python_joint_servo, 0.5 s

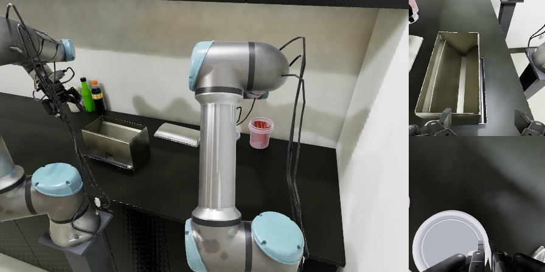R joints 106 -55 86 -120 -90 -24, 617 1 55, -1 -1 -100, -64 77 0, 10. L joints 122 -86 105 -86 -117 -46, 328 524 216, -6 -57 -82, -99 11 0, 87. Camera -422 -276 744, 79 27 -54, 31 -95 -1
right.servo_j([1.844, -0.961, 1.499, -2.098, -1.575, -0.418])
right.gripper.move(0.010)
left.servo_j([2.128, -1.507, 1.841, -1.494, -2.038, -0.804])
left.gripper.move(0.087)

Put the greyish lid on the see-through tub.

right.servo_j([1.843, -1.068, 1.370, -1.867, -1.573, -0.418])
right.gripper.move(0.000)
